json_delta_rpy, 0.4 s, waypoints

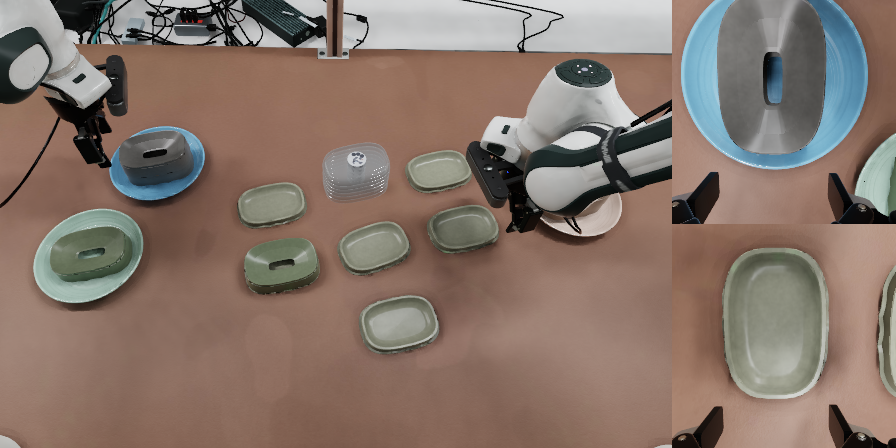R 488 -330 36, 0 0 -100, 96 28 0, 88. L 587 458 89, 0 0 -100, -97 -24 0, 88. Camera 0 0 802, 51 0 -86, 1 -100 1

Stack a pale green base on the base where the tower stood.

{"right": {"position": {"x": 1.8, "y": 5.0, "z": -20.4}, "rotation": {"roll": 0.0, "pitch": 0.0, "yaw": -0.4}, "grip": 1.00}, "left": {"position": {"x": -12.0, "y": -30.2, "z": -0.5}, "rotation": {"roll": 0.1, "pitch": 0.3, "yaw": -0.1}}}
